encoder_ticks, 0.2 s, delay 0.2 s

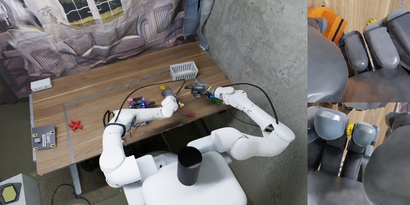R joints -94 -66 27 -118 70 -28 5, 489 -300 199, 32 93 -20, -50 34 79, 14, tips -45 -153 229, -43 -175 228, -8 -128 156, 13 -124 144, 20 -139 139. L joints -12 -5 113 -73 46 39 -35, 537 -196 39, 34 38 -86, 84 -54 9, 17, tips -50 158 223, -50 183 223, -16 144 139, 0 148 130, 17 150 127. Camera -195 170 1238, 52 -19 -83, -34 -94 0
979,1302,2356,711,2847,1724,2099,14,-45,-153,229,-43,-175,228,-8,-128,156,13,-124,144,20,-139,139,1912,1988,3328,1214,2568,2492,1647,17,-50,158,223,-50,183,223,-16,144,139,0,148,130,17,150,127

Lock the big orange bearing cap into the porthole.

979,1302,2356,711,2847,1724,2099,87,-61,-121,233,-60,-212,233,-8,-128,156,13,-124,144,20,-139,139,1866,2030,3241,1155,2505,2468,1622,0,-50,158,223,-50,183,223,-16,144,139,0,148,130,17,150,127
